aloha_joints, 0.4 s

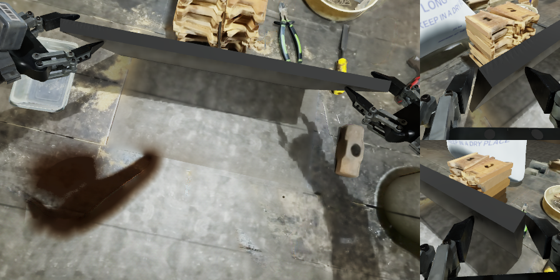R joints -57 39 1 89 37 -1 -22, 548 -207 291, 71 59 -39, 66 -75 6, 60. L joints 64 -25 2 -92 -49 -7 13, 520 280 290, 77 -50 -39, -56 -82 -5, 61. Camera 292 64 699, 22 -6 -97, 20 -97 10
[1.111, -0.444, 0.038, -1.607, -0.857, -0.130, 0.231, 0.60, -1.002, 0.684, 0.024, 1.547, 0.651, -0.018, -0.388, 0.59]

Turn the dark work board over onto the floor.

[0.965, -0.517, 0.081, -1.427, -0.699, -0.191, 0.368, 0.58, -0.848, 0.736, -0.039, 1.348, 0.526, 0.101, -0.519, 0.58]
